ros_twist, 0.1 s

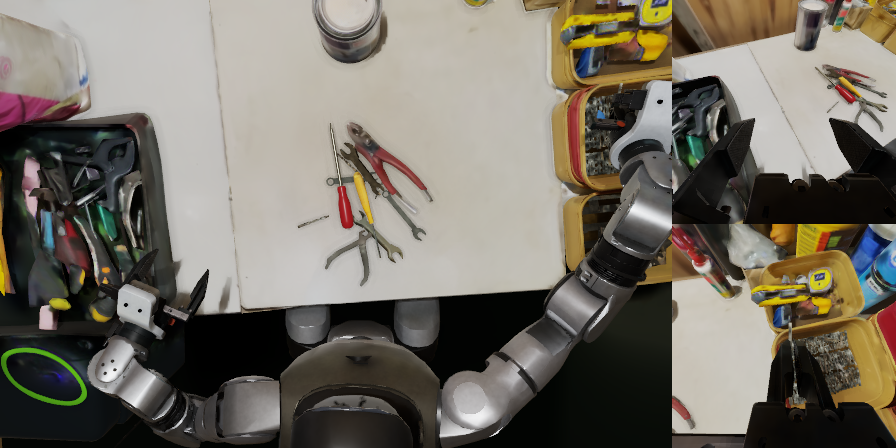R 399 -363 180, 71 -10 -70, -11 -99 3, 2. L 163 278 181, 75 -31 -59, -37 -93 3, 82. Camera 292 -7 874, -9 6 -99, 0 -100 -6

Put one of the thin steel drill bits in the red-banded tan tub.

right_twist: {linear: {x: -0.022, y: -0.062, z: -0.026}, angular: {x: 0.05, y: -0.02, z: -0.31}}
right_gripper: {position: 0.000}
left_twist: {linear: {x: 0.000, y: 0.000, z: 0.000}, angular: {x: 0.00, y: 0.00, z: 0.00}}
left_gripper: {position: 0.082}
